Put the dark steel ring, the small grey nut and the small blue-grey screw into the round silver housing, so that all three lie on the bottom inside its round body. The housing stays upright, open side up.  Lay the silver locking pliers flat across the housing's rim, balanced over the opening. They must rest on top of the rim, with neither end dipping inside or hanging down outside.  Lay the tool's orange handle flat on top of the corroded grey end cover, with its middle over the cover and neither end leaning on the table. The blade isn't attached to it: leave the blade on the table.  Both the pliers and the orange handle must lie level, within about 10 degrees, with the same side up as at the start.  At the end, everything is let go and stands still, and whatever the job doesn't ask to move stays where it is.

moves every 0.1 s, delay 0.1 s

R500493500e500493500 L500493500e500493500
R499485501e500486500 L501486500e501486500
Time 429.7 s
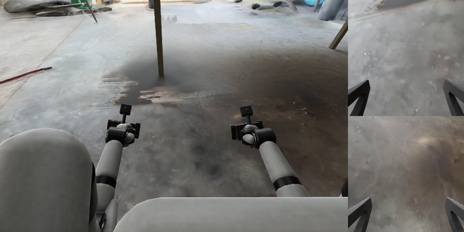C546 R585658383510567573598482503089e577602267 L446655384485565574598521501089e459601267

R499479501e500480501 L501480500e501481500
R500478501e500478500 L501478500e500478500
R500478500e500478500 L500478500e500478500
R500478500e500478500 L501478500e501478500
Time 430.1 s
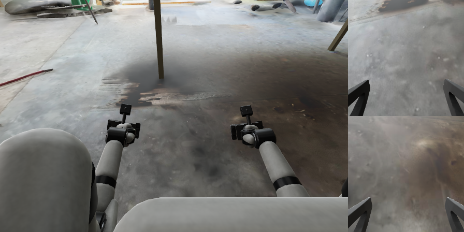C546 R585658383510567573598482503089e577603267 L446655384485565574598521501089e459602267

R500478500e500478500 L501478500e500478500
R500477500e500478500 L500478500e500478500
R500478500e500478500 L500478500e500478500
R500477501e500477500 L500478500e501478500
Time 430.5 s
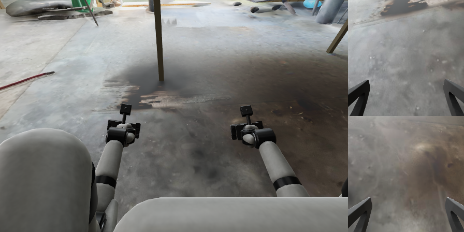C546 R585658383510567573598482503089e577603267 L446655384485565574598521501089e459602267

R501477501e500477500 L500478500e501478500
R501477500e500478500 L500477500e500478500
R500478500e500478500 L500477500e500478500
R500477500e500478500 L500478500e500478500
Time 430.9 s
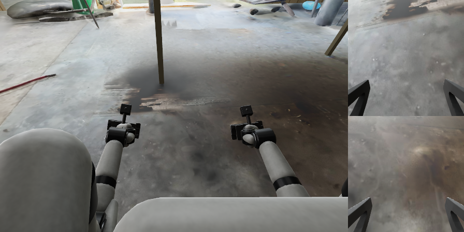C546 R585658383510567573598482503089e577603267 L446655384485565574598521501089e459602267

R500477500e500477500 L500477500e500478500
R500477501e500477500 L500477500e500478500
R500477501e500477500 L500478500e500478500
R500478500e500478500 L500477500e500478500
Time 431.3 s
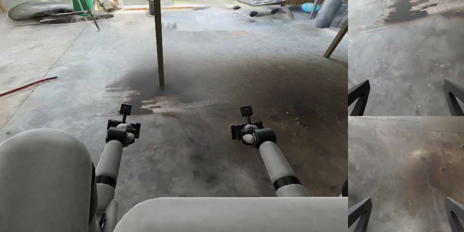C546 R585658383510567573598482503089e577603267 L446655384485565574598521501089e459602267

R500478500e500478500 L500478500e500478500
R501478500e500478500 L500477500e500478500
R501478500e500477500 L500477500e500477500
R500478500e500477500 L500477500e500477500
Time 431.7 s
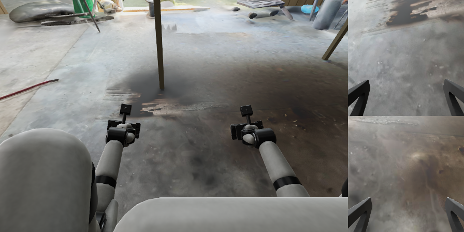C546 R585658383510567573598482503089e577603267 L446655384485565574598521501089e459602267

R500477500e500478500 L500477500e500478500
R500478500e500478500 L500478500e500478500
R500478500e500478500 L500478501e500478500
R500478500e500478500 L500477500e500478500
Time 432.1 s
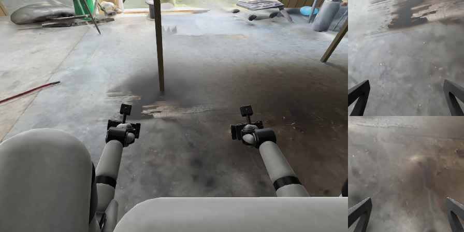C546 R585658383510567573598482503089e577603267 L446655384485565574598521501089e459602267

R500478500e500478500 L500478500e501478500
R500478500e500477500 L500478500e500477500
R500478500e500477500 L500477500e500477500
R500477500e500477500 L500478499e501478500
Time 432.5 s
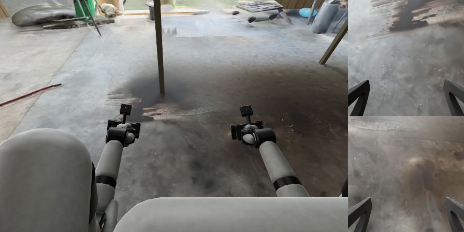C546 R585658383510567573598482503089e577603267 L446655384485565574598521501089e459602267

R501478500e500478500 L500478500e501478500
R501478500e500478500 L500478500e500478500
R500478500e500478500 L500477500e500478500
R500478500e500478500 L500478500e500478500
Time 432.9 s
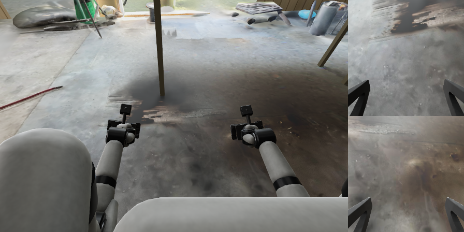C546 R585658383510567573598482503089e577603267 L446655384485565574598521501089e459602267

R500478500e500478500 L500478500e500478500
R500478500e500478500 L500478500e501478500
R500478500e500477500 L500477500e500478500
R500478500e500477500 L500477500e500478500
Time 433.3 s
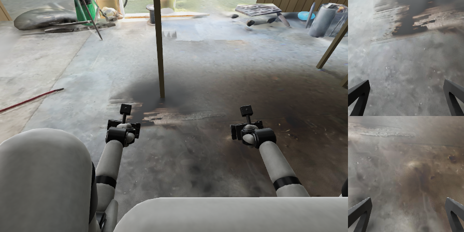C546 R585658383510567573598482503089e577603267 L446655384485565574598521501089e459602267

R500477500e500478500 L500477500e500478500
R501478500e500478500 L500478500e500478500
R501478500e500478500 L500477500e500478500
R500478500e500477500 L500477500e500477500
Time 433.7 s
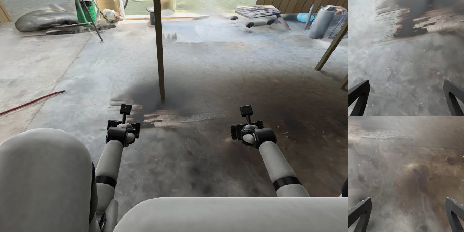C546 R585658383510567573598482503089e577603267 L446655384485565574598521501089e459602267

R500477500e500477500 L500477500e500477500
R500477500e500478500 L500477500e500478500
R500478500e500478500 L500478500e501478500
R500478500e500478500 L500478500e500478500
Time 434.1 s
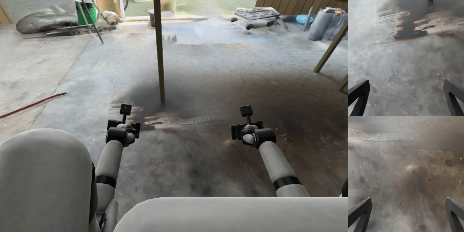C546 R585658383510567573598482503089e577603267 L446655384485565574598521501089e459602267

R500478500e500478500 L500477500e500478500
R500478500e500478500 L500477500e500478500
R500478500e500478500 L500477501e500478500
R500478500e500478500 L500477501e500478500
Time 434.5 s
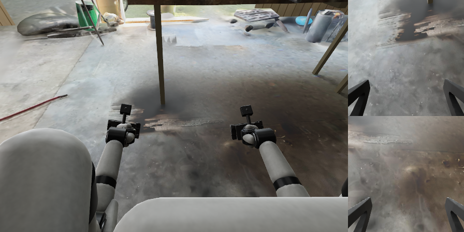C546 R585658383510567573598482503089e577603267 L446655384485565574598521501089e459602267

R500478500e500477500 L500478500e500478500
R500478500e500477500 L500478499e501478500
R500477500e500477500 L500477500e501478500
R500478500e500478500 L500478500e500478500
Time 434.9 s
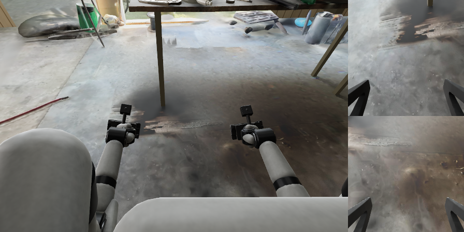C546 R585658383510567573598482503089e577603267 L446655384485565574598521501089e459602267

R500478500e500478500 L500477500e500478500
R500478500e500478500 L500478500e500478500
R500477500e500478500 L500477500e500478500
R500483500e500484500 L500483500e500484500
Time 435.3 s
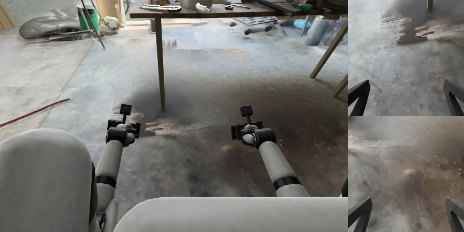C546 R585658383510567573598482503089e577603267 L446655384485565574598521501089e459603267

R500491500e500490500 L500490500e500490500
R500496500e500495500 L500496500e501495500
R500498500e499497500 Le501497500
R500498500e499497500 L500498500e501497500
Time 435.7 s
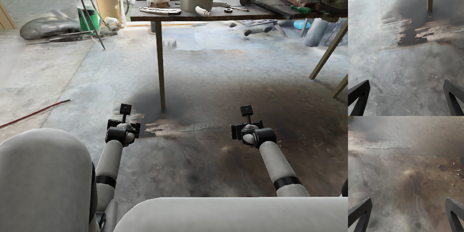C546 R585657383510567573598482503089e577602267 L446655384486565574598521501089e458601267

R500498500e499497500 L500498500e501497500
R500498501
R500497501 L500498500
L500498500
L500498501
L500498500
hold
hold
L500498501
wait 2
R500492500e500492500 L500493499e500492500
R500485500e500485500 L500485499e500485500
R500480500e500479500 L500480500e500479500
R500478500e500478500 L500477501e500477500
R500478500e500478500 L500477501e500477500
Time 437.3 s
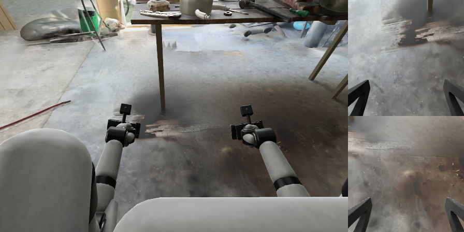C546 R585657383510567573598482503089e577603267 L446655384485565574598521501089e458602267

R500478500e500478500 L500478500e500478500
R500478499e500478500 L500478500e500478500
R500478500e500478500 L500477501e500478500
R501478500e500477500 L500477501e500477500
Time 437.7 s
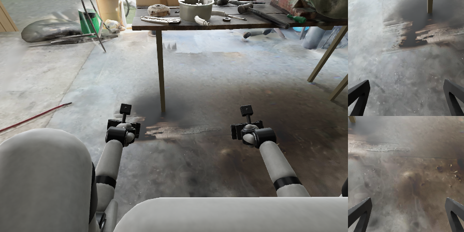C546 R585657384510567574598482503089e577602267 L446655384485565574598521501089e458602267

R501478500e500477500 L500477500e500477500
R500478500e500477500 L500477500e500478500
R500478500e500478500 L501477501e500478500
R500479499e500478500 L500477501e500478500
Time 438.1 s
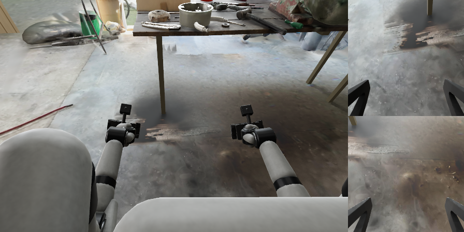C546 R585657384510567574598482503089e577602267 L446655384485565574598521501089e458602267

R500479499e500478500 L500478500e500478500
R501478500e500478500 L500478500e500478500
R500478500e500478500 L500477501e500478500
R500478500e500477500 L500477501e500478500
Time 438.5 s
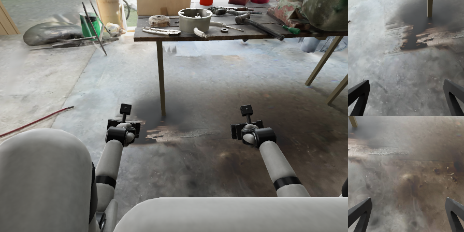C546 R585657384510567574598482503089e577602267 L446655384485565574598521501089e458602267

R500478500e500477500 L500477501e500477500
R500478500e500477500 L500477500e500477500
R500478500e500478500 L500478500e500478500
R501478500e500478500 L500478500e500478500
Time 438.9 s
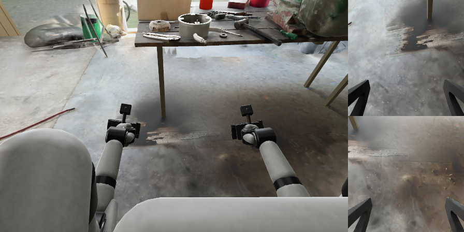C546 R585657384510567574598482503089e577603267 L446655384485565574598521501089e458602267

R501479500e500478500 L500478500e500478500
R500478500e500478500 L500477500e500477500
R500479499e500478500 L500477501e500477500
R500479499e500478500 L500477501e500477500
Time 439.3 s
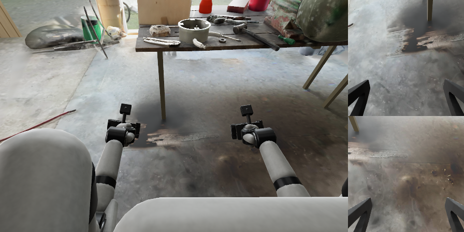C546 R585657384510567574598482503089e577603267 L446655384485565574598521501089e458602267

R500478500e500478500 L500477500e500478500
R500480500e500480500 L500480500e500480500
R501488500e500487500 L500487500e500487500
R501494500e500493500 L500493501e500493500
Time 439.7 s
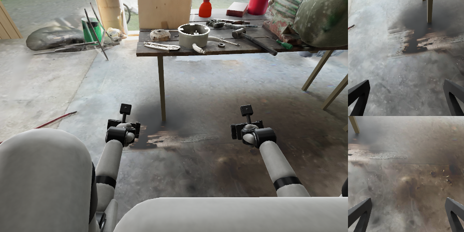C546 R585657384510567574598482503089e577603267 L446655384485565574598521501089e458603267

Re500497500 L500497501e500497500
Re500498500 L500498500e500498500
Re500498500 Le500499500
hold
L500498501
L500498501
hold
R498487495497496499500 L502487494497504501500
R496475491494492498500 L504476488494508502500
